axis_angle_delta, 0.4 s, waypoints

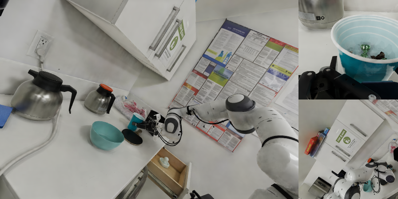R 776 -74 60, 79 50 -36, 54 -84 0, 87. Camera 48 656 384, 70 -70 -12, -55 -64 53

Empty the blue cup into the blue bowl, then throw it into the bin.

position: -0.1 -0.1 -0.4; rotation: -0.05 0.38 -0.92 0.8; gripper: 8.7
